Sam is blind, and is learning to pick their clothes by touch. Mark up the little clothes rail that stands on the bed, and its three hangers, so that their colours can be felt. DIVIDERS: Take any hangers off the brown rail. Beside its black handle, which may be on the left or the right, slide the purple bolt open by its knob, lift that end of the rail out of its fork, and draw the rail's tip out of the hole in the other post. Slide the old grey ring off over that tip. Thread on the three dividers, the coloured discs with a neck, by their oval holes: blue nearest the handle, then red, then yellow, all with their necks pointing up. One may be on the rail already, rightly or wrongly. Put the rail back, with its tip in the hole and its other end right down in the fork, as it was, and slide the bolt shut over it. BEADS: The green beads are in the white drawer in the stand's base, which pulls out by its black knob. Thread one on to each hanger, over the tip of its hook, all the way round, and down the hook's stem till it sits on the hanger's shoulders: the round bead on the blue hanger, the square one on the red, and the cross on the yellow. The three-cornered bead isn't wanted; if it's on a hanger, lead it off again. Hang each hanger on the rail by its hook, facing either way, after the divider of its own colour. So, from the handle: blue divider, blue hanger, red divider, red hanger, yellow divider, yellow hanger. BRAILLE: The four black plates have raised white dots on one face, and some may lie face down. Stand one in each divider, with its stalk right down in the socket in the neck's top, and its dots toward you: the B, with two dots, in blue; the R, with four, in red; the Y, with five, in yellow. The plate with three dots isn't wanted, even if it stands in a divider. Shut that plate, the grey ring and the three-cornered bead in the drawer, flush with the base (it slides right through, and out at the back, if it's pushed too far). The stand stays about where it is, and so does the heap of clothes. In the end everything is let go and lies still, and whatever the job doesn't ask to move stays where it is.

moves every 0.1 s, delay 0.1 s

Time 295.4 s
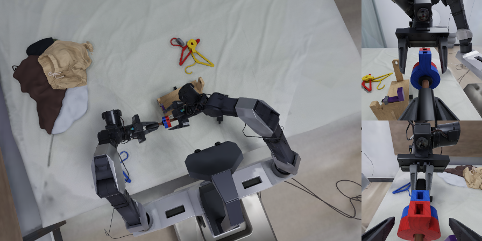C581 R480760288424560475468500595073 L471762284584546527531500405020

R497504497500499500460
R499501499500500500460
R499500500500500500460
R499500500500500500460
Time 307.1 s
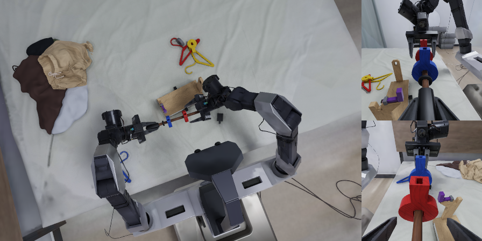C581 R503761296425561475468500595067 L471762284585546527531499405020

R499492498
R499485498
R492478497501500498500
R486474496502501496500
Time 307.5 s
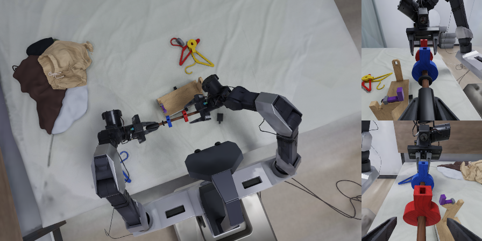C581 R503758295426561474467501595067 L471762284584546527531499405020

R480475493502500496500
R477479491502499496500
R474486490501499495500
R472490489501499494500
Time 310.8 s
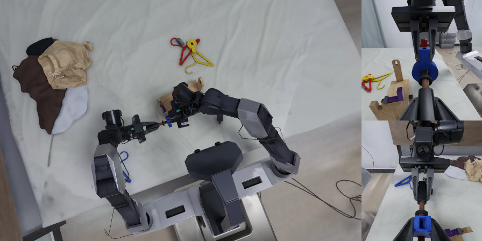C581 R481753288435572478468500595018 L471762284584546527531499405020

R508500504
R510499504
R510499504
R508499504
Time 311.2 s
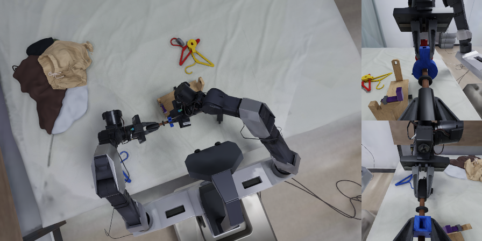C581 R483753288435573478468500595018 L471762284584546527531499405020

R505499503
R503499503
R502499502
R502499502
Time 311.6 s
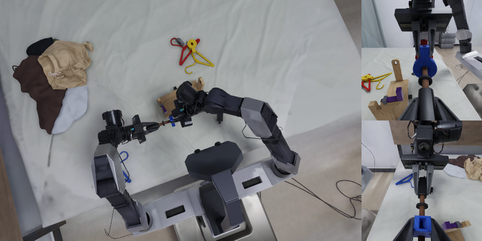C581 R485753288435573478468500595018 L471762284584546527531499405020

R501499502
R501499502
R501499502
hold
hold
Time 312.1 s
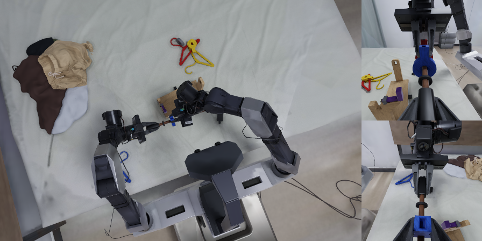C581 R485753289435573478468500595018 L471762284584546527531499405020

hold
hold
R500500500500500501527
R500500500500500501527
R500500500500500500520
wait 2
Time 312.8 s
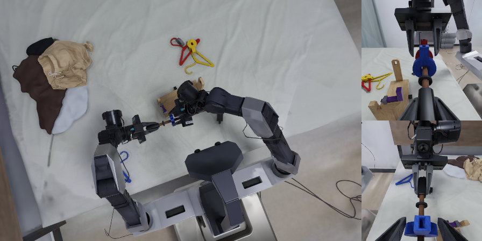C581 R485752289434572478468500595042 L471762284584546527531499405020

hold
hold
R505494502
R511488504
R520476507
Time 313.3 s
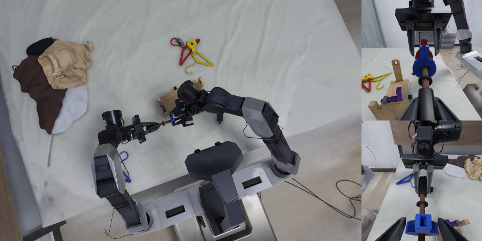C581 R487752289435573477467501595042 L471762284584546527531499405020

R526466510501502501500
R536461519501509500500
R544461525500514499500
R545478539500520499500
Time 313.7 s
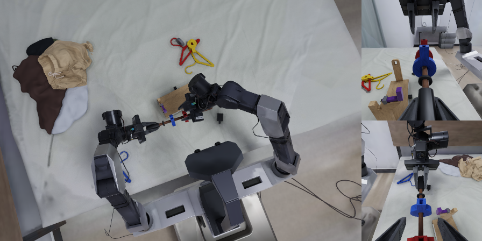C581 R498741294435573481474501596042 L471762284584546527531499405020

R540494550500523499500
R533514556499523498500
R526526556499521498500
R523535554499519498500
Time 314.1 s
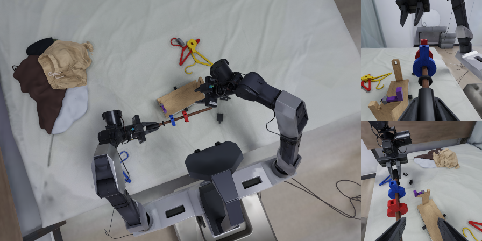C581 R512740313433574500503502600042 L471762284584546527531499405020

R522539552499518498500
R522543550499517498500
R522545548499515498500
R523547546499514498500
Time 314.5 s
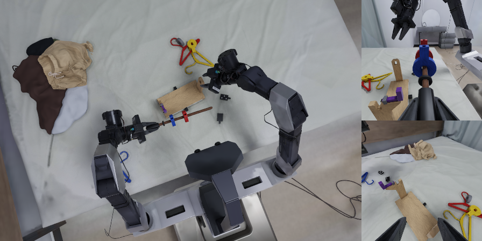C581 R519754333436575516526502596042 L471762284584546527531499405020

R523548545499514498500
R524551542498513498500
R524553540499512499500
R525556538499512499500
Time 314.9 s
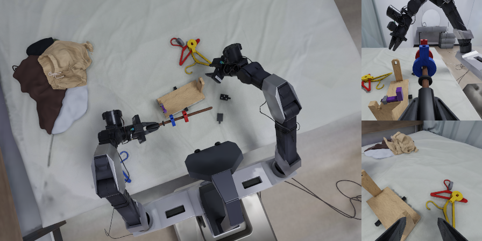C581 R528770351440575528543501590042 L471762284584546527531499405020

R525558535498511498500
R524560532499510498500
R523561531499510499500
R521563526499509499500
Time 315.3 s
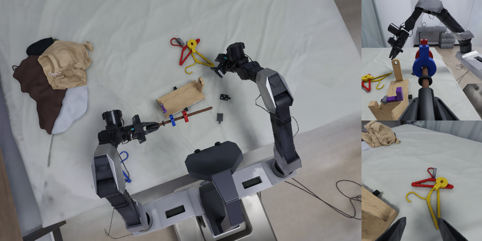C581 R536791365445575537555500583042 L471762284584546527531499405020

R519566522499508499500
R513560513498506499500
R509552507498504499500
R504531503
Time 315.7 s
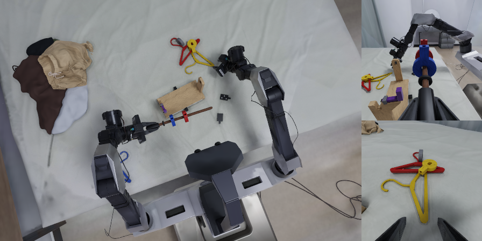C581 R542812373449576541563499578042 L471762284584546527531499405020

R502513501
R500501501
R500499502
R500499502
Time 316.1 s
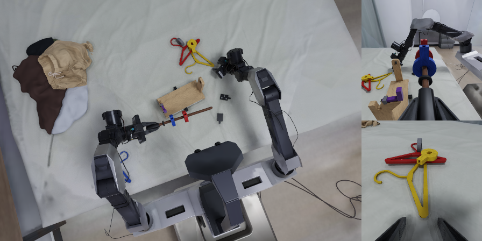C581 R543818373450577541563500577042 L471762284584546527531499405020

hold
hold
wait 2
R495502502
R489504503
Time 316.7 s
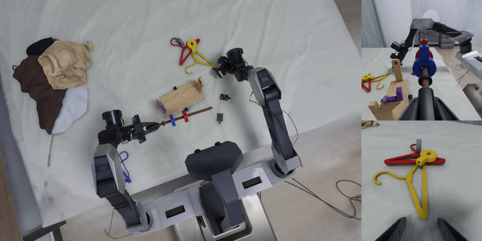C581 R543817374450576542564500577042 L471762284584546527531499405020

R485512504
R483521503
R489521501
R494518498
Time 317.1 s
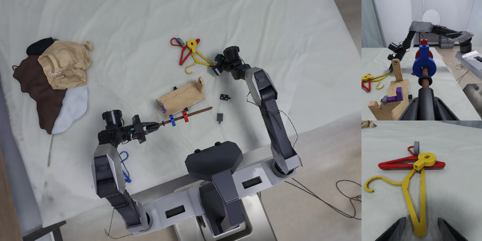C581 R539820377450575543565499576042 L471762284584546527531499405020

R497513497
R497509498
R497506497
R497503497
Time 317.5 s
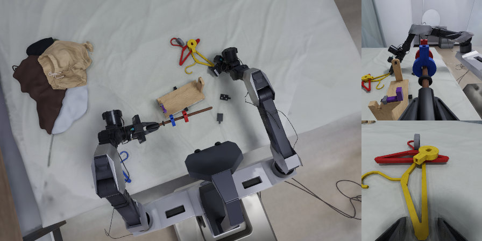C581 R538824378451576542564499576042 L471762284584546527531499405020

R497502497500499500474
R497502497500499500474
R497501498500499500485
R498502497499499500495
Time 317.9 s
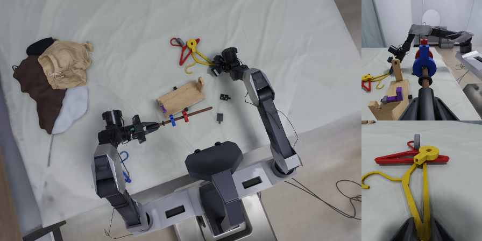C581 R538824378450575543564499577022 L471762284584546527531499405020

R498502498499500500495
R499502498499500500495
R500502498500499500505
R500502498
hold
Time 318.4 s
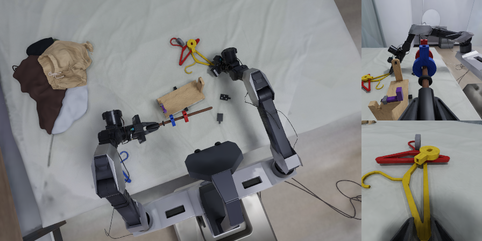C581 R537824378450575543564499577022 L471762284584546527531499405020

hold
R504500499
R508500498
R512500496499498500500
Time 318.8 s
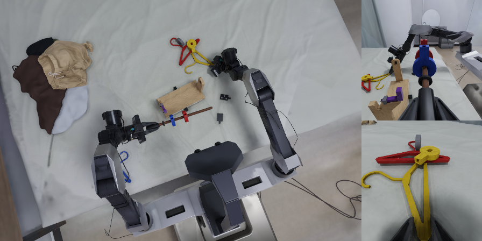C581 R537824377450575543564499577022 L471762284584546527531499405020

R514500496
R517499497500499499500
R518499497
R518500498500500499500
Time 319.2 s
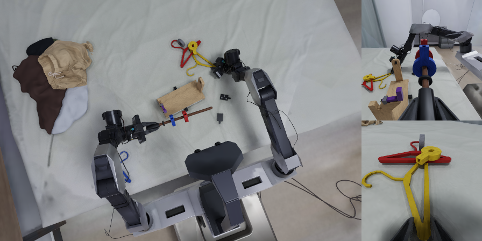C581 R540824375447575540560500580021 L471762284584546527531499405020

R518500498500499500500
R518500498
R519500498500500499500
R519500498500499499500
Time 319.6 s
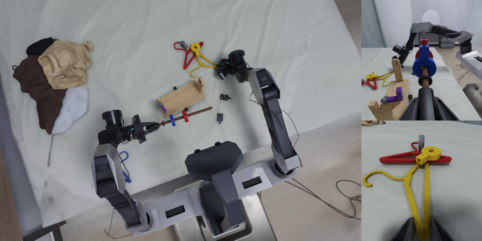C581 R545824373446575539558500581021 L471762284584546527531499405020

R518500499
R514500500
R513500500500500499500
R512500500
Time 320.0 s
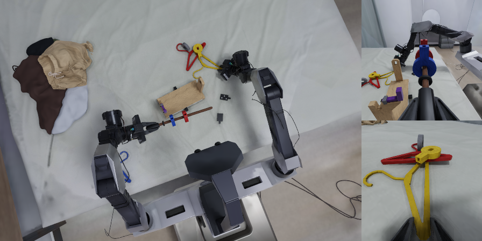C581 R549824372445575538557500582021 L471762284584546527531499405020

R513500500
R511500500500500499500
R512500500
R513500499
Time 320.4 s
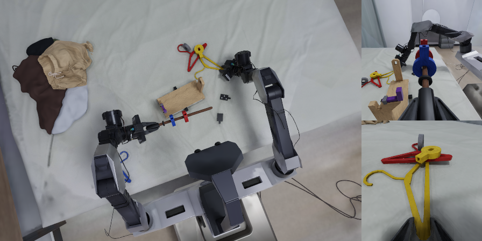C581 R551824371445575537555499583021 L471762284584546527531499405020

R511500500
R508500501
R506500502
R506500502
